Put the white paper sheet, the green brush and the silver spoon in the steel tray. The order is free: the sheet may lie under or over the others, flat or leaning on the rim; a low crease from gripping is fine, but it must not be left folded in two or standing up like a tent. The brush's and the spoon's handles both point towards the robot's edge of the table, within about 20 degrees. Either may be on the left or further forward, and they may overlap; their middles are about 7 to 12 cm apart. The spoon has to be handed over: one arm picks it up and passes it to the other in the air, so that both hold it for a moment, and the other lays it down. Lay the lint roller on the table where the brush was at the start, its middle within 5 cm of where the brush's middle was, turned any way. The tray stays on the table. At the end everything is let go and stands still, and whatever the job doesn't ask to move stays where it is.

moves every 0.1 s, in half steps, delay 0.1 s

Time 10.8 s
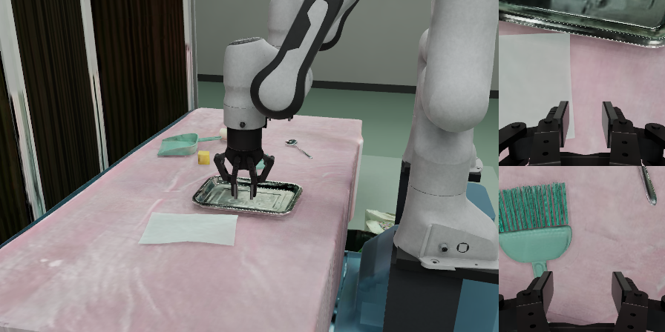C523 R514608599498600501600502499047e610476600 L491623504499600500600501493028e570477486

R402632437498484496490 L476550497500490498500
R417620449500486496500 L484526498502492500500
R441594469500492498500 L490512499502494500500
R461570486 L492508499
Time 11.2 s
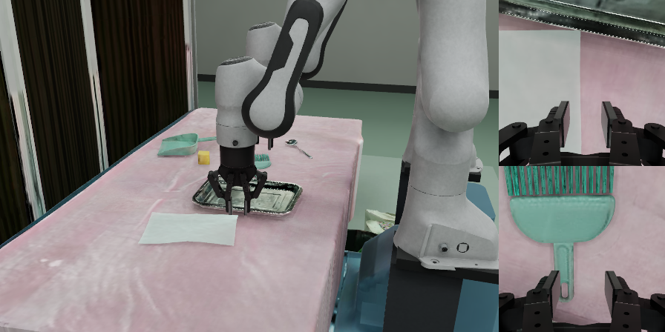C523 R502626589500600499600500508037e588484602 L488631504500600499600500496028e559480489

R478542498 L494508497
R487522505 L496508498
R491510505 L496510498
R491506505 L496510498
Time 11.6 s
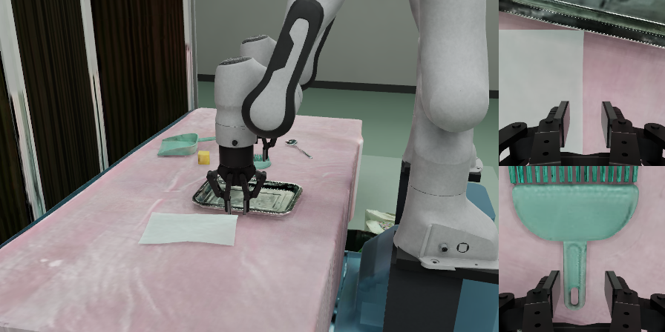C523 R499632587501600498600499509037e580489602 L488631504500600500600500497028e559480489

R494506503 L498510500
R496508504 L498508502
R496508502 L498506502
R498508500 L500502504
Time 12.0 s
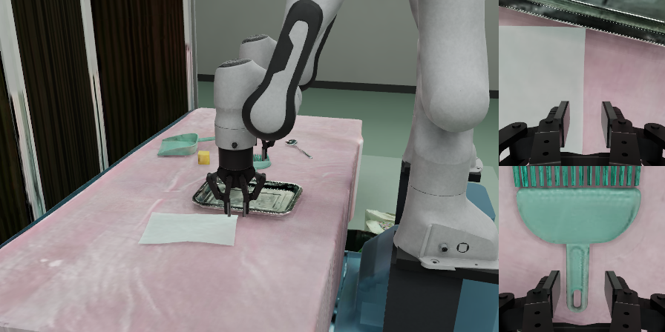C523 R499632588500600500600500509037e580489602 L488632504500600500600500499028e558481489

R498508500
R498504500
hold
hold
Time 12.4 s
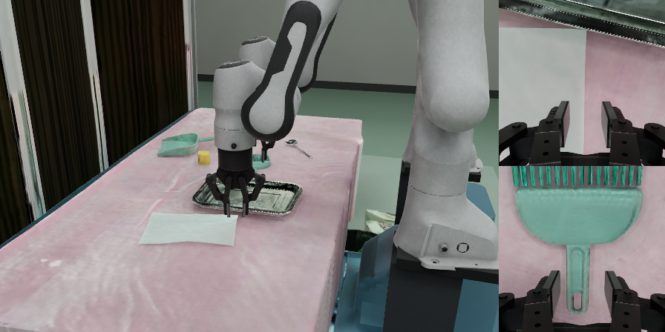C523 R498633588500600500600500509037e579489602 L487632504500600500600500498028e558481489

hold
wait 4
R500510504 L496508498
R497520506 L494518497
R495530509 L492530497
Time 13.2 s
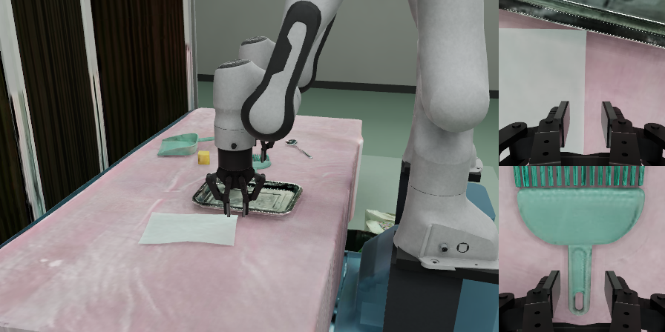C523 R498634588500600500600500509037e579490602 L487632504500600500600500498028e557481489

R493540509 L490542499
R493542505 L492546499
R494540501 L492546499
R494530499 L494538501
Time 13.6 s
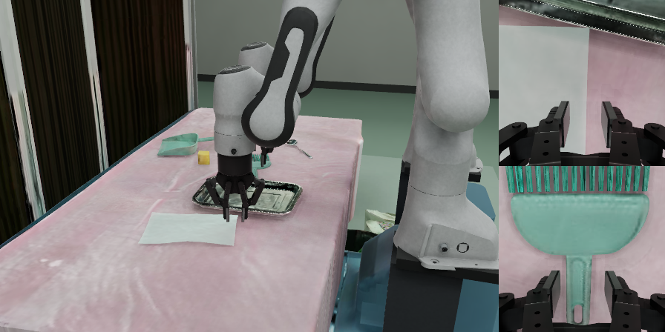C523 R498638589500600500600500509037e576492603 L487636504500600500600500499028e554483490

R494520497 L494530501
R494510497 L494520501
R494504499 L494512501
R496502500 L494508499
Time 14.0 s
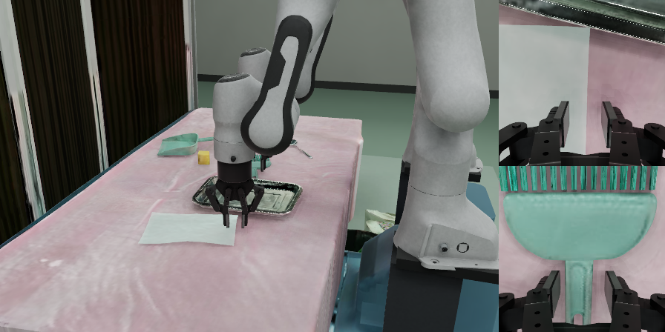C523 R498641589501600500600499509037e574494603 L487639504500600500600500499028e551485491

R496502500 L494506499
L496506500
L496506500
L498506500500502500494
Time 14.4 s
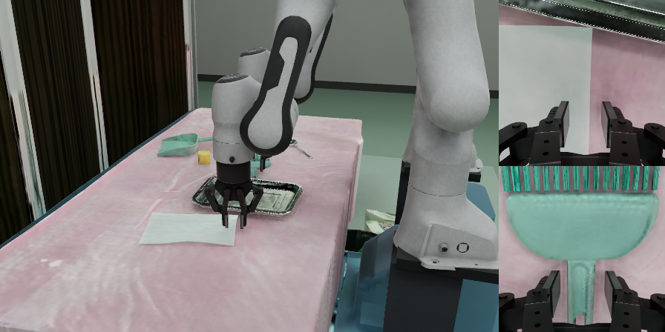C523 R497641589500600500600500509037e574494603 L486640504500600500600500498028e550485491

L500504500500502500494
L500502500500502500488
L500498500500500500493
L500496500500500500487
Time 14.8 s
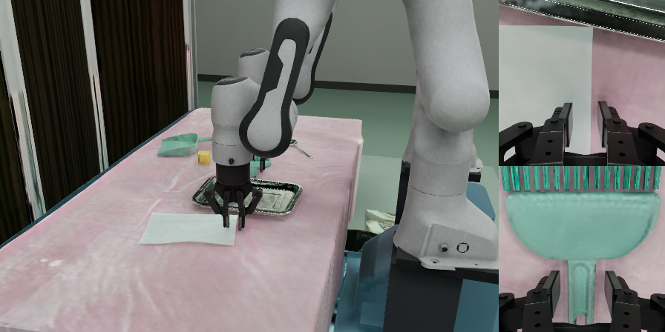C523 R497641589500600500600500509037e574494602 L486640504500600500600500497016e549486491

L502498500500500500492
L502498500500500500485
L502498500500500500491
L502498500500500500491
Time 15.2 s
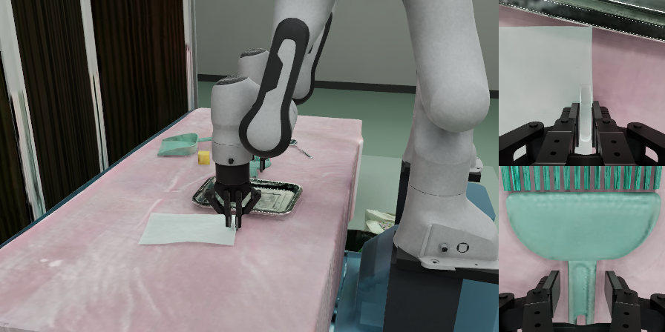C523 R497641589500600500600500509037e574494603 L486640504500600500600500497009e549486491

L502498500500500500491
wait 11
R500500500500498500495 L500488498
R500500500500498500495 L496478500
R500500500500498500490 L488448499
R500500500500498500494 L478420500
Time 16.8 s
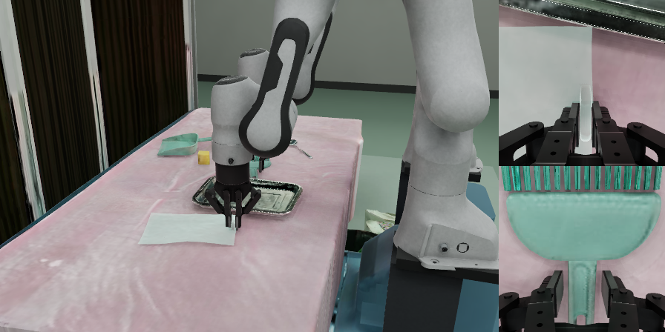C523 R497641589500600500600500510032e574494603 L486640504500600500600500497009e551485490

R500500500500500500490 L466380500
R500500500500500500495 L456350499
R500500500500500500473 L452330497
R502500500500500500477 L452324495
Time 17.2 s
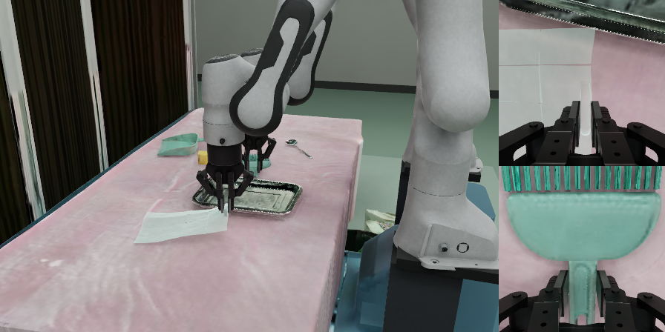C523 R497641589500600500600500510023e574494603 L480623505500600501600500498009e560480488

R502492500500500500477 L455326493
R502486500500500500477 L457332491
R504462500500496500490 L453342505496504500491
R504438500500494500490 L447350520496506498491
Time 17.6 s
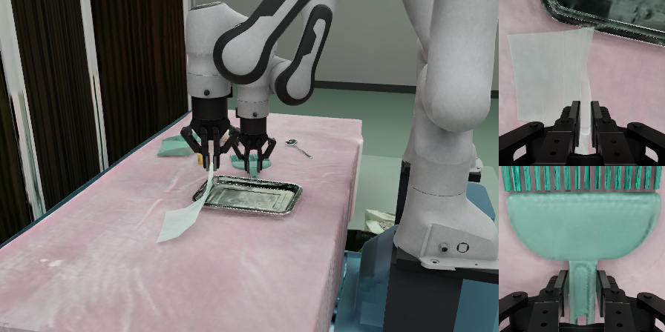C523 R497641589500600500600500510023e574493603 L473598506499600502600501498009e572476485

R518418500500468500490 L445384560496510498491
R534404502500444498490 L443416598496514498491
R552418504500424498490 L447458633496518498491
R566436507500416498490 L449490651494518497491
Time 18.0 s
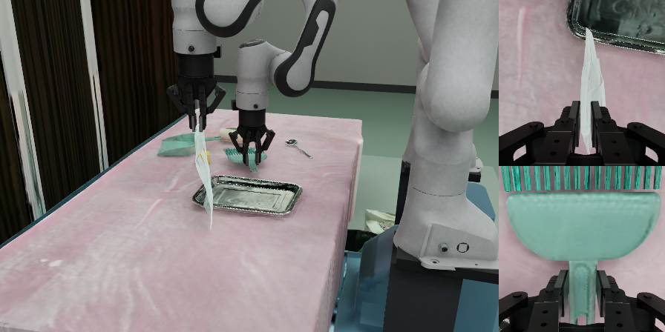C523 R497632588499600500595501531023e579490603 L466581517498600502599502490009e574476486

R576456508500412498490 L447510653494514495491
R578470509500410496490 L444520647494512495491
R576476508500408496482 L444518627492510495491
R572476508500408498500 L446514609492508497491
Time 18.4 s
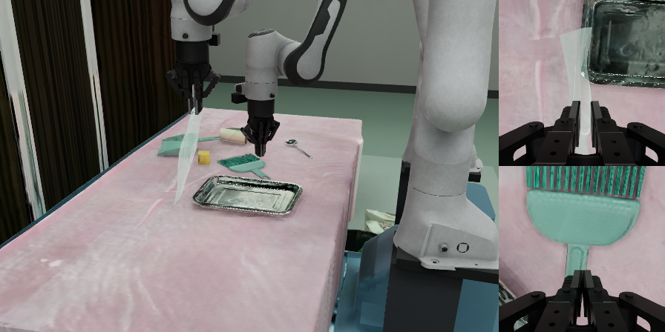C523 R504628588500600500571500570001e586485604 L461581540499600503598502480009e566479492

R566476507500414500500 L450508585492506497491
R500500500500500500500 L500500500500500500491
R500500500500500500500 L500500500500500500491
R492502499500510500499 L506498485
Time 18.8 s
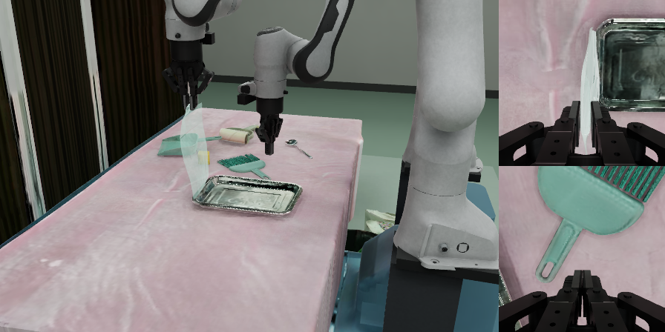C523 R508627589500600500550500586001e589483605 L458583550501600504597501476009e559481496

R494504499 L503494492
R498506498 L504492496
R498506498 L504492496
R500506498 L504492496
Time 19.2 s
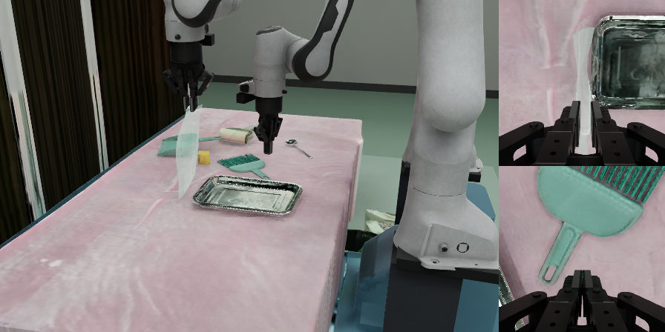C523 R508627589500600500552500585001e589483605 L458583549501600504597500476009e559481495

R498506498 L504492496
R498504500 L504494496
L504496496
L504498496
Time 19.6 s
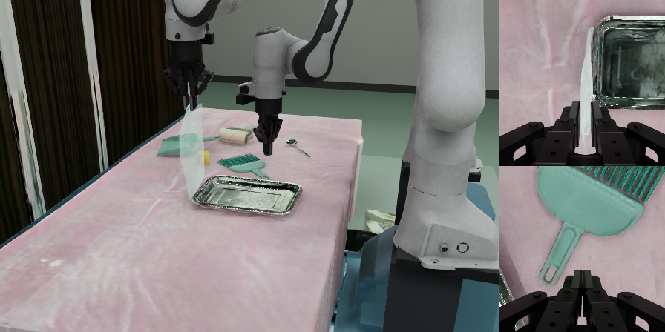C523 R508628588500600500553500585001e589484605 L458582549500600504597501476009e560481495

L504500496
hold
hold
hold
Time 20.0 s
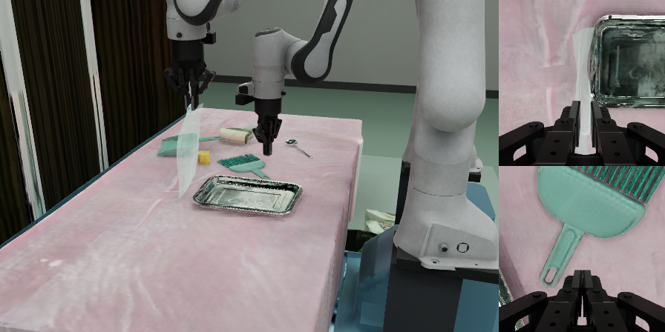C523 R507628588500600499553500585001e588484605 L459582548500600504597501476009e561481495

hold
hold
hold
hold
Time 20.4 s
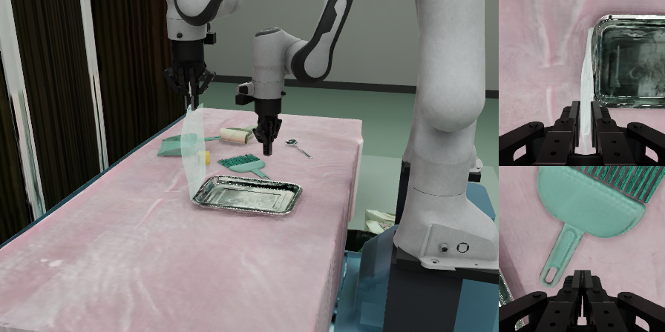C523 R507628588500600499553500585001e588484605 L459582548500600504597501476009e561481495

hold
hold
hold
hold
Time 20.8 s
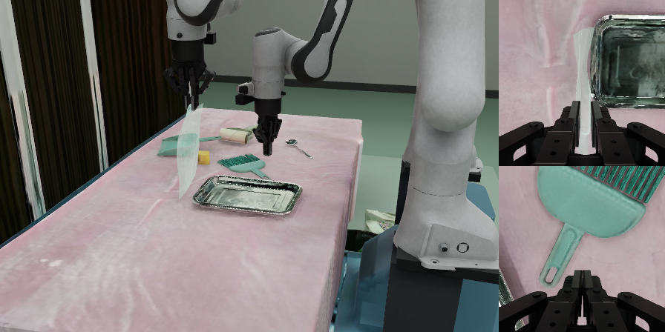C523 R507628588500600499553500585001e588484605 L459582548500600504597501476009e561481495

hold
hold
hold
hold
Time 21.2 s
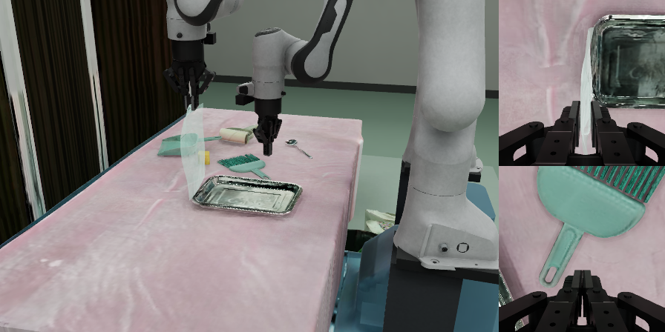C523 R507628588501600500553500585001e588484605 L459582548500600504597501476009e561481495

hold
hold
hold
hold
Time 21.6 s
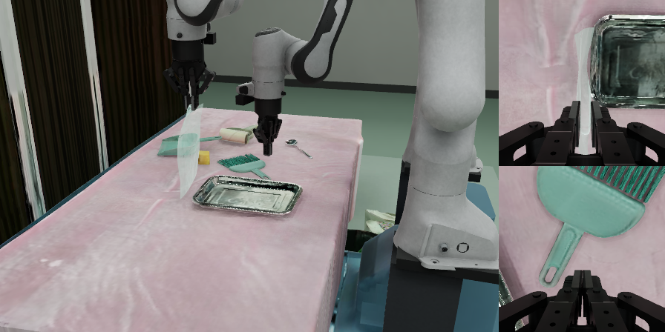C523 R508628588501600500553500585001e588484605 L459582548500600504597501476009e561481495

hold
hold
hold
hold
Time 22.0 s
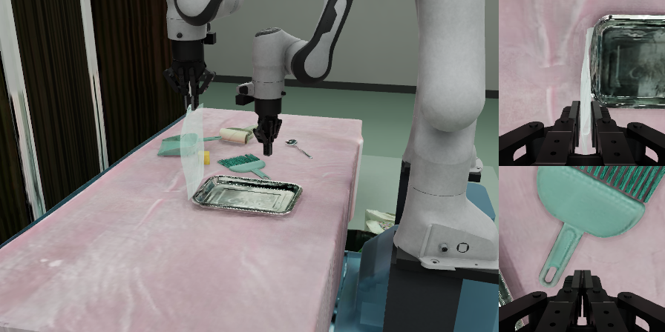C523 R508628588501600500553500585001e588484605 L459582548500600504597501476009e561481495

hold
hold
hold
hold
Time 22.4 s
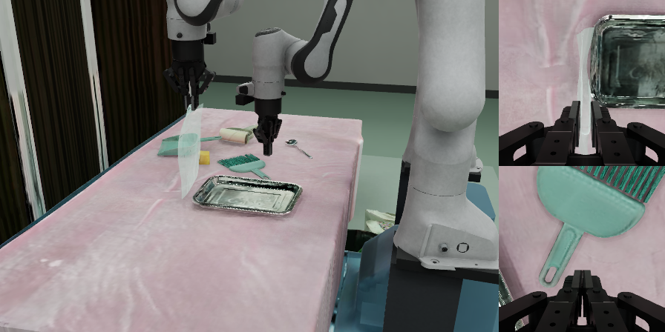C523 R507628588501600500553500585001e588484605 L459582548500600504597501476009e561481495

hold
hold
hold
hold
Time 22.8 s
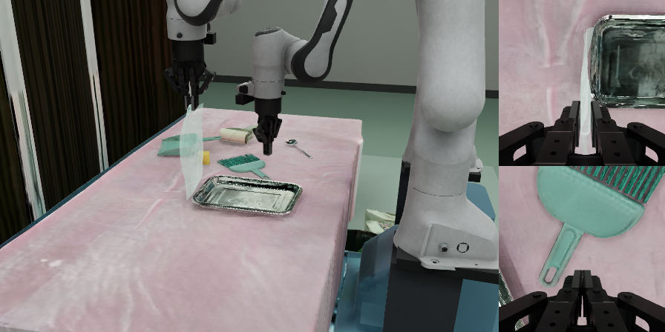C523 R507628588500600500553500585001e588484605 L459582548500600504597501476009e561481495

hold
hold
hold
hold
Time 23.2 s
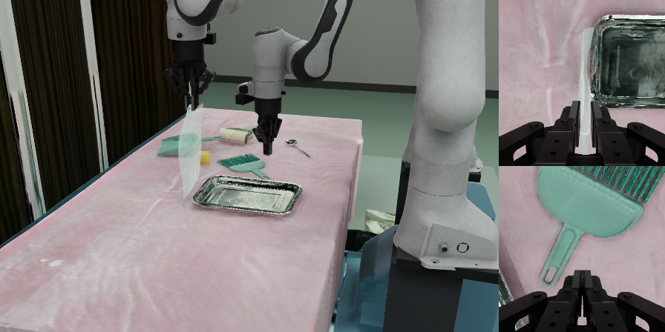C523 R507628588500600500553500585001e588484605 L459582548500600504597501476009e561481495

hold
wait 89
R494506499500510500530 L495500508
R488512499500522500530 L492502513496500500491
R472524495500548500534 L495514524494500501491
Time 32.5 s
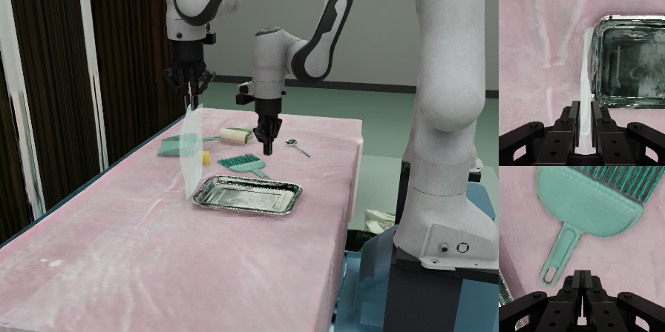C523 R507628588500600500554500584007e588484605 L459582549500600504597501477009e560481495

R458538493500570500522 L498530532490502501491
R451544491500570498512 L524558521490502501491
R449550488500564498500 L546582505490502503491
R457554489498542496500 L568598487494502503491
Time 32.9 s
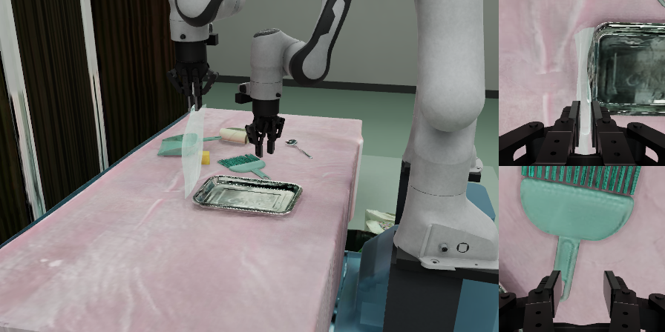C523 R505629589499600500576501565036e586485604 L462585552502600503597499477009e560481496

R467558492498524498500 L583606473493504505491
R476560495500512498500 L597602464495504508491
R480560498500508498500 L605594461495504508491
R482556498502506498500 L609582462497502510491
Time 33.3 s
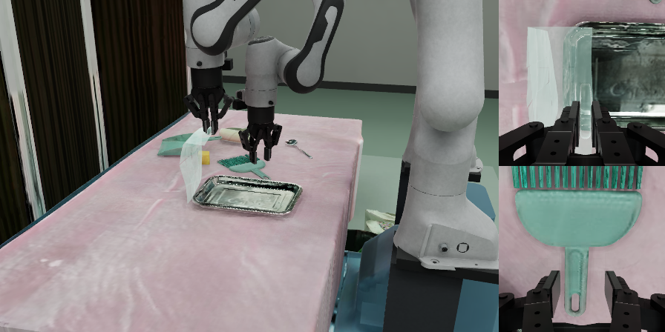C523 R502634588500600499584501555037e581488604 L472601551504600502597497477009e560481497

R482552496 L613574462497502510491
R482544496 L613572462497504510491
R482536496 L613572462497504510491
R482530498 L611574462497504508491
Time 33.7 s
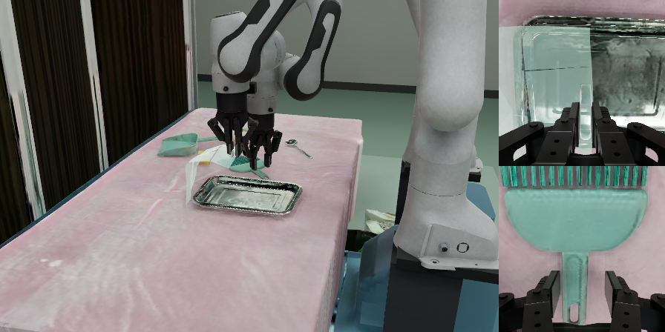C523 R502639588500600499584500554037e578491604 L489616547503600501597497478009e564480496

R482524498 L611574462497504508491
R482522498 L611570462499504508491
R482522498 L611566464499504508491
R484522498 L600554467499504508491
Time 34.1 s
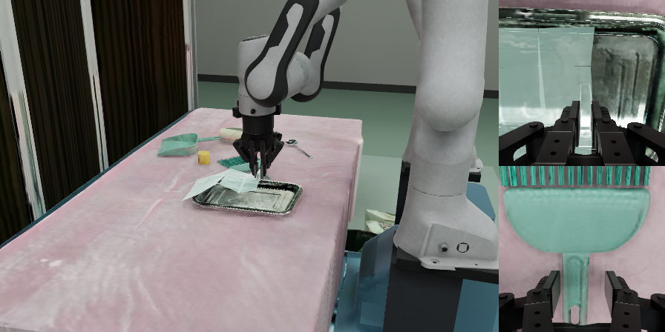C523 R502639588500600500584500554037e577491604 L503627543503600500598497478009e565480497

R486522498 L590544472499504508491
R490518499 L567528479499506508491
R494510499 L548516485499506508491
L527506491501506506491
